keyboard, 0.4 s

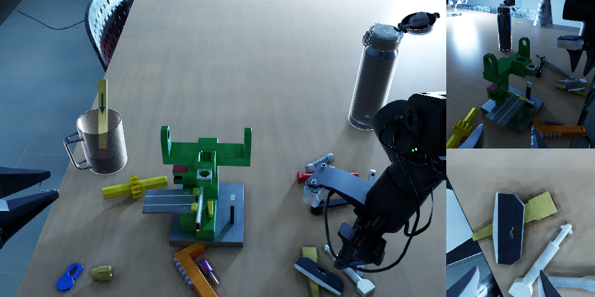R 174 537 398, -36 93 -2, 48 21 85, 43. L -217 403 395, 86 12 50, 50 4 -86, 34. Camera 600, 0 65 76, 100 0 0

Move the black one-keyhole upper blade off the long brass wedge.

-
